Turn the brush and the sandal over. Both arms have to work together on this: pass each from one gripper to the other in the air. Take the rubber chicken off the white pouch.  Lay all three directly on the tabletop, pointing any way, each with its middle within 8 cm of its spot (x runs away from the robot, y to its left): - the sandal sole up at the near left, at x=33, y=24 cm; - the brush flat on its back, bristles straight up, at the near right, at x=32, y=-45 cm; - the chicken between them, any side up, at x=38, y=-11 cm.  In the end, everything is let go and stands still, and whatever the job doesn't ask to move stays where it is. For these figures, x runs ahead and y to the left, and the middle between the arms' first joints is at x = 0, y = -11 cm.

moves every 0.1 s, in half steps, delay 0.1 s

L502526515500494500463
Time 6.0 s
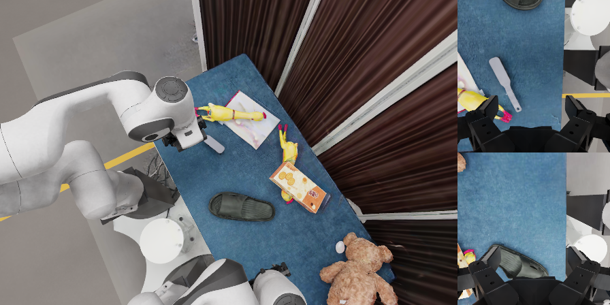C576 R526718210497600502410499456085e422632155 L467720318496600498411495455085e365632267

L505550532502486499463
L506564541502486499466
L507560540502486499475
L508556537502484499485
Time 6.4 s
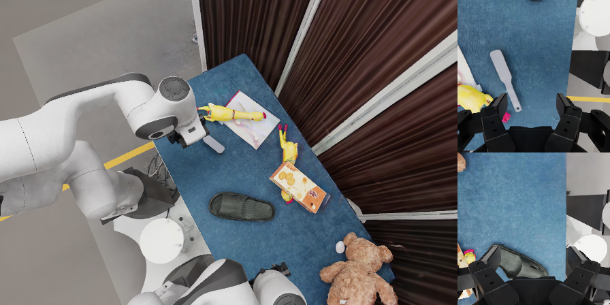C576 R526718210497600502410499456085e422632155 L468729323496600498415496447058e371629269

L506556538503486498494
L506560538502486499500
L506558538502484499500
L506556538502486499500
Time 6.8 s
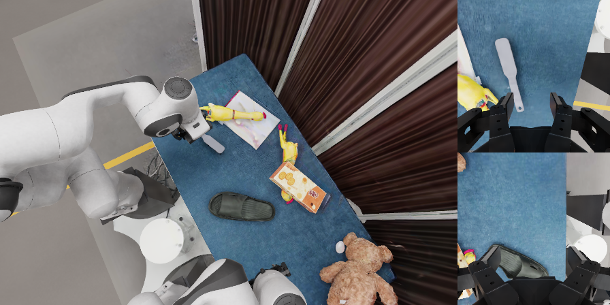C576 R526718210497600502410499456085e422632155 L469741330498600498421497438047e380626274

L508558537503486498500
L507556535503486498500
L505554536502488499500
L503534524500492500500
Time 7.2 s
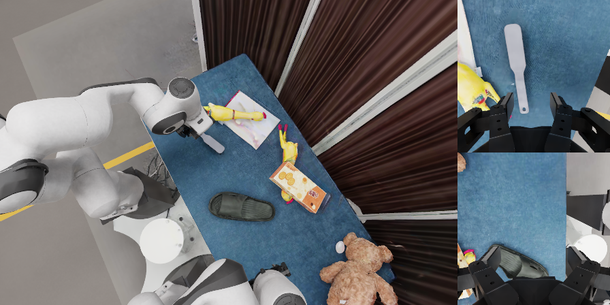C576 R526718210497600502410499456085e422632155 L470752338499600500428499431047e391625280

L504522519500494500500
L505520516502492499500
L502530520502492499500
L503528517
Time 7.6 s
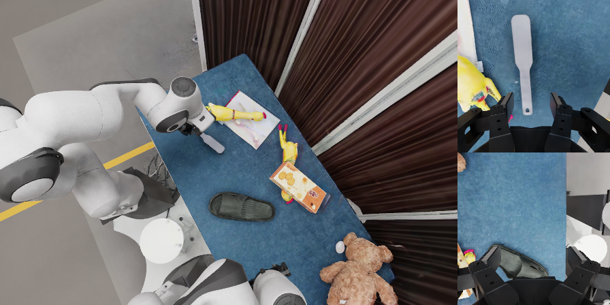C576 R526718210497600502410499456085e422632155 L471757341499600500431499427047e396624285

L503516512500496500500
L502510511
L502512511500496500500
L502514511502496499500
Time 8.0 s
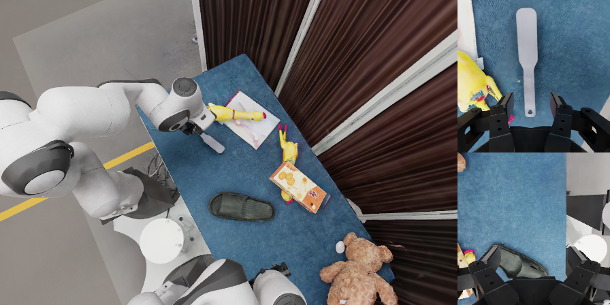C576 R526718210497600502410499456085e422632155 L471761344499600500434499425047e401625288

L503516510
L501512509500496500500
L500506504
hold
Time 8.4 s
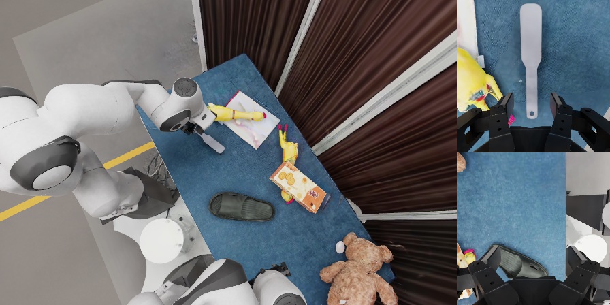C576 R526718210497600502410499456085e422632155 L471764345499600501436500424047e403625290

hold
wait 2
L500530500
L500556500
L500570500
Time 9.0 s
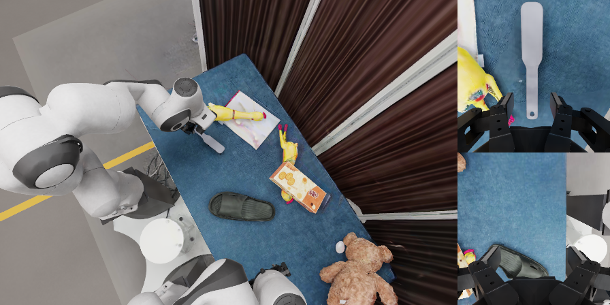C576 R526718210497600502410499456085e422632155 L471767345499600500436499423047e405626292

L503540501
L503522501
L501522502
L500534500
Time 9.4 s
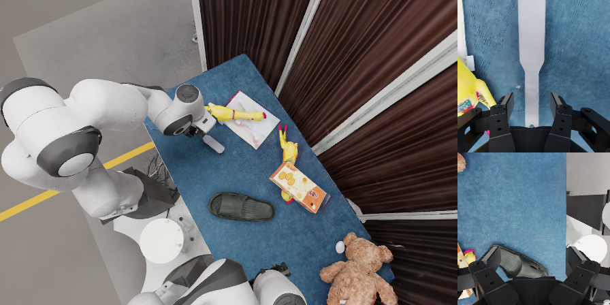C576 R526718210497600502410499456085e422632155 L471775345499600500436500423047e413628297

L501530502
L503518501
L501514502
L501516502
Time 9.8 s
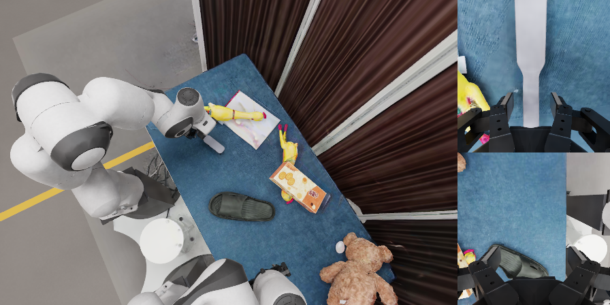C576 R526718210497600502410499456085e422632155 L471780345499600500436500423047e417629300

L501518502
L503516501
L503512501
L501506502
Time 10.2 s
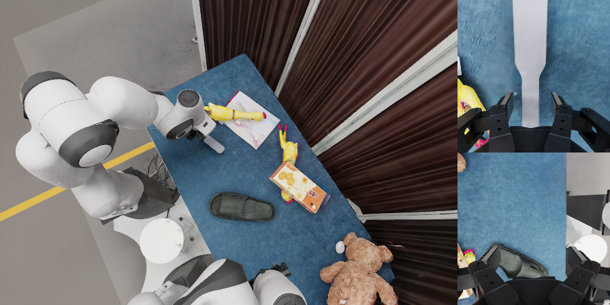C576 R526718210498600502410499456085e422632155 L471783345499600500436500423047e419630302

hold
hold
hold
L501500502502500499460
L501502502500500500460
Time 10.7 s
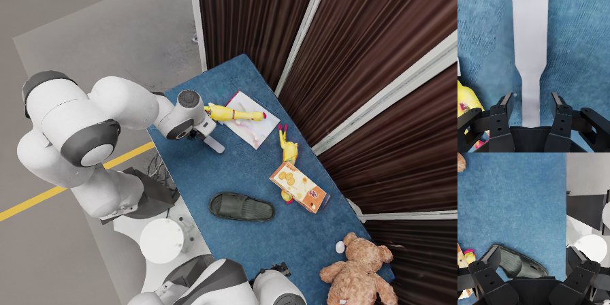C576 R526718210498600502410499456085e422632155 L471784345499600500436500423046e420631302

L498502501500500500460
L498502501500500500465
L500500500500500500474
L500500500500500500479
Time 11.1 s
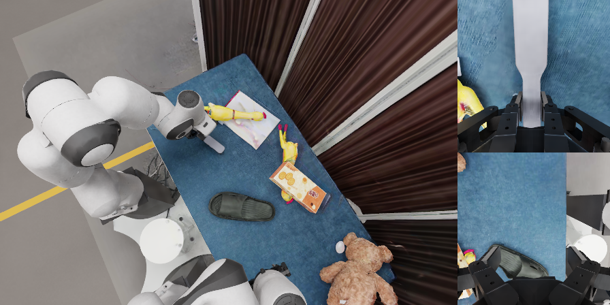C576 R526718210498600502410499456085e422632155 L471784345499600501436500423020e420631302

L500500500500500500479
R499502510508500505475 L500470500500500500479
R498504520517500509475 L500440500
R499506526522500510479 L499418498
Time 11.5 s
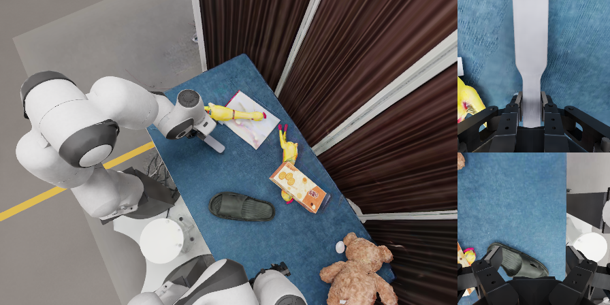C576 R525718212496600506410499456076e422632155 L472781345500600501436500423020e418630301

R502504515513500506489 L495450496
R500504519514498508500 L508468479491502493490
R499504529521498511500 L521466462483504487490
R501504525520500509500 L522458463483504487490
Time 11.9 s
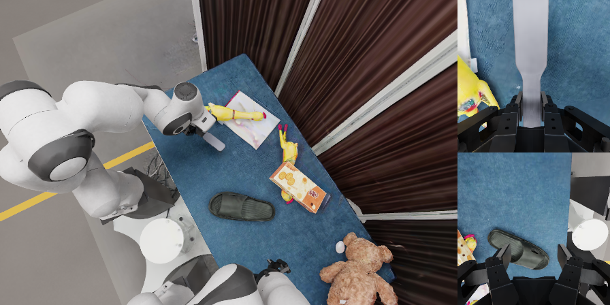C576 R525719216490598518410499456060e425631154 L473770343502600497435499424020e409626294

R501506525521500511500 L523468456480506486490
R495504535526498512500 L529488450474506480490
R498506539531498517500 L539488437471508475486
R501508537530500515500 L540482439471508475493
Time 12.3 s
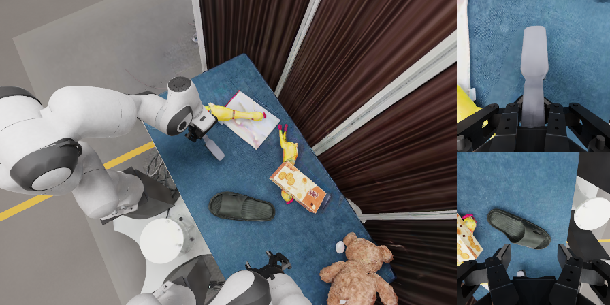C576 R524720222481592534411499455060e430630152 L478764333514597481432496427004e404625290

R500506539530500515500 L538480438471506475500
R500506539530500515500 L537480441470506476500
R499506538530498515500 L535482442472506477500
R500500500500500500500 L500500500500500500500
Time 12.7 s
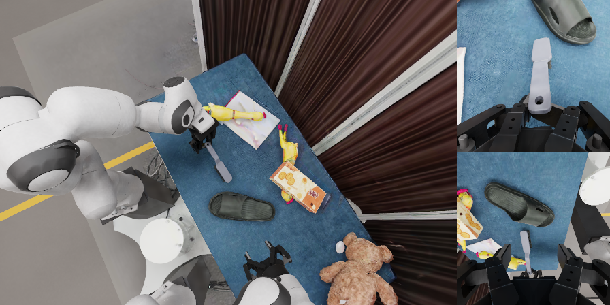C576 R524721230472580553411498455060e437628152 L485760321529587461427493431000e403625290

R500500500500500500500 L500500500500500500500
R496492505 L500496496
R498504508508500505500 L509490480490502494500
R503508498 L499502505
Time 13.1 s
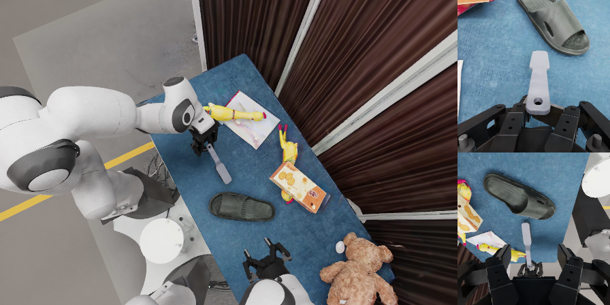C576 R524721231471578555411499455060e438628151 L487759319530585458427492432000e404625290

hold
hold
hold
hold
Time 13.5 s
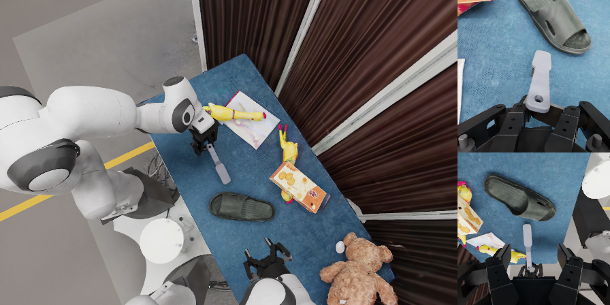C576 R524721231471579555411499455060e439628152 L486759319530585458427493432000e404625290

L495508508500502500500
L492514514502504499500
L487526524503508498500
L485534530503510498500
